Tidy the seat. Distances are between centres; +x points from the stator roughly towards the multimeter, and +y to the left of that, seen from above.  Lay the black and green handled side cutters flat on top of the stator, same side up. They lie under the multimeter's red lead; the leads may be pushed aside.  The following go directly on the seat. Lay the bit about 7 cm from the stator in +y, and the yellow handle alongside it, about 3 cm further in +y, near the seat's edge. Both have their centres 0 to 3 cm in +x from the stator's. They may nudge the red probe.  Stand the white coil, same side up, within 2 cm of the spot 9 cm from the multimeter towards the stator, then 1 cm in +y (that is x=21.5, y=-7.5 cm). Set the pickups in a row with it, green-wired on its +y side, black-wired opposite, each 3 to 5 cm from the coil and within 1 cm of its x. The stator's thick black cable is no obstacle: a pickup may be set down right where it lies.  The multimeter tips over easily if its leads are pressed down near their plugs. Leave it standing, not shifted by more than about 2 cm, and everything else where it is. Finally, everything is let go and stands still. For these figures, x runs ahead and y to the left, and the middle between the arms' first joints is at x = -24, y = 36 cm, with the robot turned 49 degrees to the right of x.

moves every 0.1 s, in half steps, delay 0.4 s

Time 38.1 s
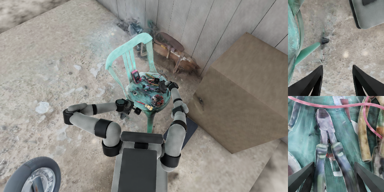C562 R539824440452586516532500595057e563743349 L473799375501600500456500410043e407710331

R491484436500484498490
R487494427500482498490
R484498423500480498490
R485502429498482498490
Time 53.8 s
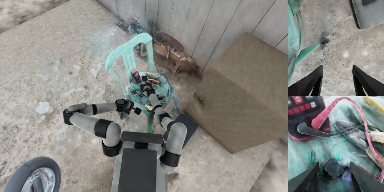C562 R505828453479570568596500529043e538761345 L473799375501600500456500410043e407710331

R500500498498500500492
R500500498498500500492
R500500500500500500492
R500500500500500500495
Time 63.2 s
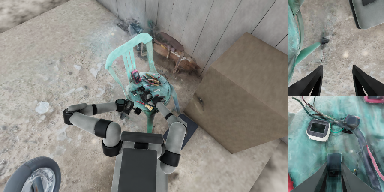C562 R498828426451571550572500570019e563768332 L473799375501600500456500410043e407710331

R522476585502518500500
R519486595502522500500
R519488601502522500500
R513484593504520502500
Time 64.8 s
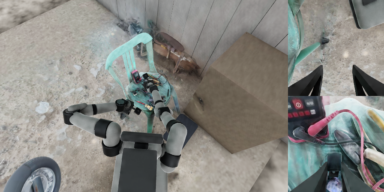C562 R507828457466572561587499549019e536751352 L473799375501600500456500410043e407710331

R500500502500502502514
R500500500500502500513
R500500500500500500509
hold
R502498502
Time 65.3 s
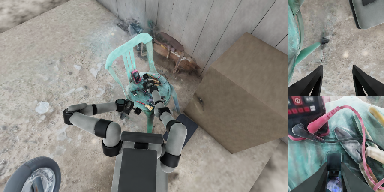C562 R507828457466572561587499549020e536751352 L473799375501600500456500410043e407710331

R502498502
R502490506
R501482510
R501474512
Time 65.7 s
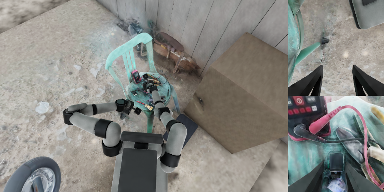C562 R506828457466572561587500549030e536751352 L473799375501600500456500410043e407710331

R501466512
R496450504
R500442496
R502456478500504494500e563526479
R493472462500504494500e552548470
R463500434494502496500
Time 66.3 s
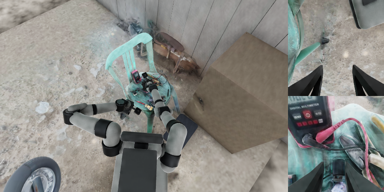C562 R503824457464571560587502550030e537750352 L473799375501600500456500410043e407710331

R454526415488502497500
R448516424492502497500
R453508431496500496500
R460508441496500496500
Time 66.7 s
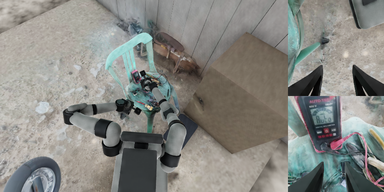C562 R499814453466571562587499549030e547753349 L473799375501600500456500410043e407710331

R468510448494500498500e484546467
R479506465e480540471
R484506477
R491500489
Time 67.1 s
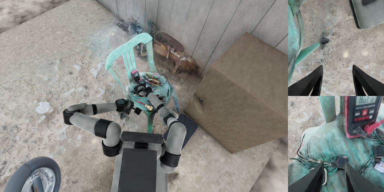C562 R486816437467574558587500549030e547762343 L473799375501600500456500410043e407710331

hold
hold
R504502500
R504502500
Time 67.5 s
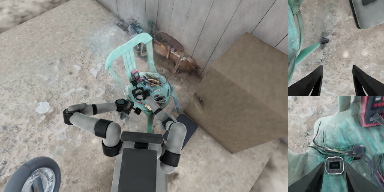C562 R484817432467576557587501549030e546767339 L473799375501600500456500410043e407710331

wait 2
R500508502500502498524
R498514506500502498524
R496524506500500500514
R496526506e481512491
R496524504e479516489
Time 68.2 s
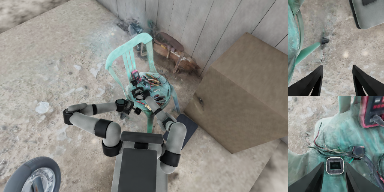C562 R484817432468576557587500549035e545767339 L473799375501600500456500410043e407710331

R494518500
R494514498
R498510502
R498510502
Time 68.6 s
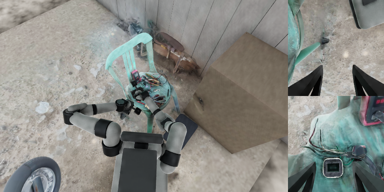C562 R484822433469576557587499549053e543768338 L473799375501600500456500410043e407710331

R500510502e485512489
R498508502e483514487
R498510496
R496510494
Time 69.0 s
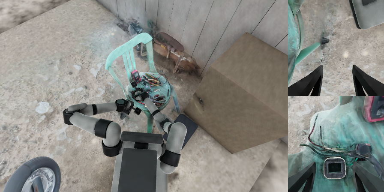C562 R484825432469576557587499549053e541769337 L473799375501600500456500410043e407710331

R500504500
hold
hold
hold
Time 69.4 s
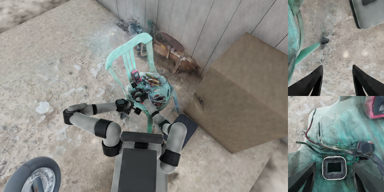C562 R484827432469576557587499549053e540771336 L473799375501600500456500410043e407710331

hold
hold
hold
hold
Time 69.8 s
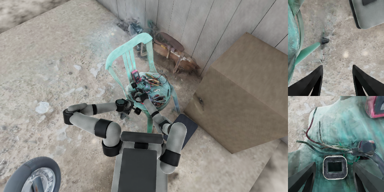C562 R484827432468576557587500549053e540771335 L473799375501600500456500410043e407710331

R500500500500500500495
R500500502500500500495
R500500500500500500492
R500500500500500500492
R500498500500500500492
R500500500500500500492
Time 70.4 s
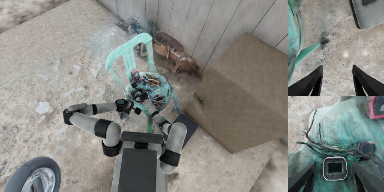C562 R484827432468576557587500549050e540771335 L473799375501600500456500410043e407710331

R500500500500500500492
R498498500500500500492
R498498500500500500492
R500500500500500500495
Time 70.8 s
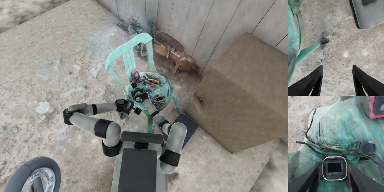C562 R484828432468576557587500549038e540771335 L473799375501600500456500410043e407710331

R500500500500500500495
R500482500500500500506
R498466498
R511462515500496498500
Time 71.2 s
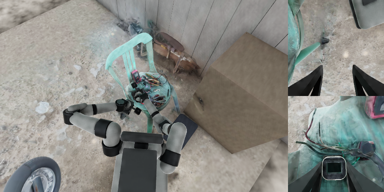C562 R484828432468576557587500549034e540772335 L473799375501600500456500410043e407710331

R524470532498494498500
R544482553498492498500e515464535
R553490562500490498500e513456539
R549494563502490498500
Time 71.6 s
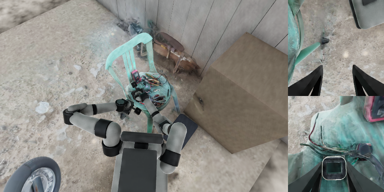C562 R483824432468576557587500549034e540771336 L473799375501600500456500410043e407710331

R541488561502488500500
R536496554504492500500
R523502542504494500500
R501510520
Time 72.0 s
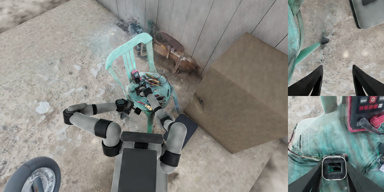C562 R491823441464577553584501555034e542764342 L473799375501600500456500410043e407710331

R496510506
R492504503
R494504502
R498504500
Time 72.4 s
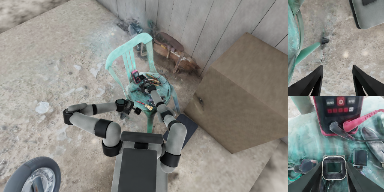C562 R499826450463577552581500558034e541756348 L473799375501600500456500410043e407710331

hold
hold
hold
hold
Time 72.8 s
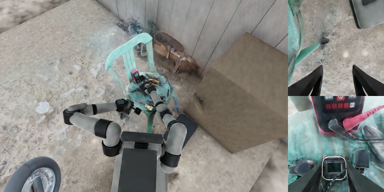C562 R499828450462576552581500559034e540755349 L473799375501600500456500410043e407710331

R498498500500500500514
R498500500500500500508
hold
hold
hold
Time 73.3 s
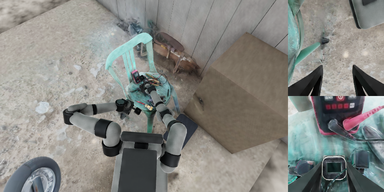C562 R499828450462576553581500559037e540755349 L473799375501600500456500410043e407710331

hold
R500490506
R499480510
R497468510
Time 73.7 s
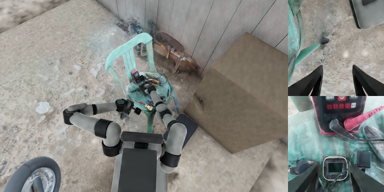C562 R499828450462576552581500559042e540755349 L473799375501600500456500410043e407710331

R497462508
R500442504
R510426499
R546430493500496496500
R573442483498494494500
R604470470494492494500
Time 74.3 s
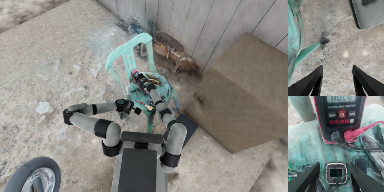C562 R497821452461576552581501559042e541754349 L473799375501600500456500410043e407710331

R614484466494492494500
R628486461494490494500
R633482458494488494500
R637480458493488492500
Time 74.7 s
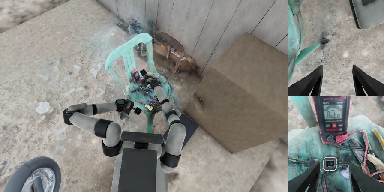C562 R504807450459576551578500562042e553754347 L473799375501600500456500410043e407710331

R633478460496488494500
R616476466498488496500
R604480468498490496500
R582480476498492496500
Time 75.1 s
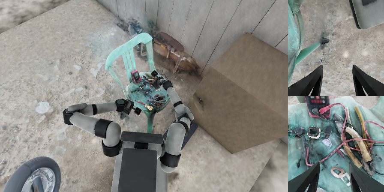C562 R528803443458579545573500568042e572752340 L473799375501600500456500410043e407710331

R567480481498494498500
R543484489
R526488492500496500500
R508492495
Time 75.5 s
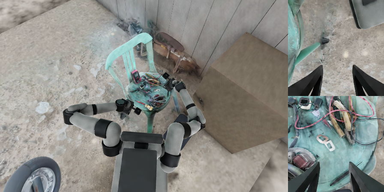C562 R553800436457582539567499574042e587745333 L473799375501600500456500410043e407710331

R500492498
R498494498
R498496498
R498496498
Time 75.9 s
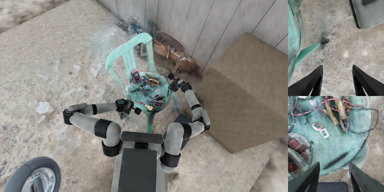C562 R559799434457582538565499576042e590741330 L473799375501600500456500410043e407710331

R498496498
R498496498
R496496498
R496498498
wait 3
R484508505500502502495
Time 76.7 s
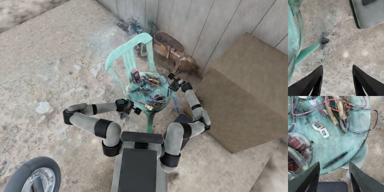C562 R559798434457582538565499576042e591741330 L473799375501600500456500410043e407710331

R471514512502504504495
R442534524504510506492
R418550532507512508492
R396570536505516512492
R389574540507518512492
R393568540507516510492
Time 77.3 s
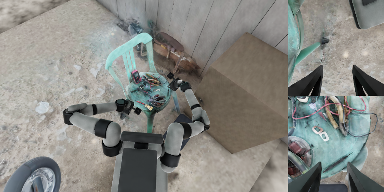C562 R556798436456580541566498575036e588743331 L473799375501600500456500410043e407710331

R402560537509512509492
R434554529506508506492
R457556519502506502492
R477544512500504500494
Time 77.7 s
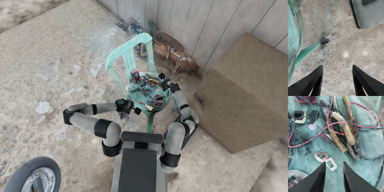C562 R534812445456574550574500567021e574754337 L473799375501600500456500410043e407710331

R488532507500502500495
R496516504500502500495
R502510500
hold
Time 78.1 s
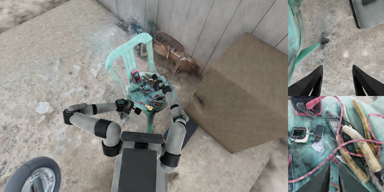C562 R524820449455571554577500564010e563758341 L473799375501600500456500410043e407710331

hold
R502504500
R502504500
hold
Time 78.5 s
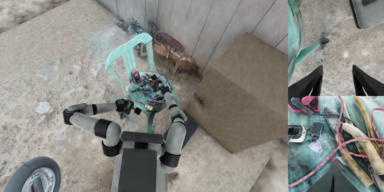C562 R523823450455571554577500564000e560759342 L473799375501600500456500410043e407710331

R502504500
R504504500
R502504498
R502504498
R502504498
R504506498
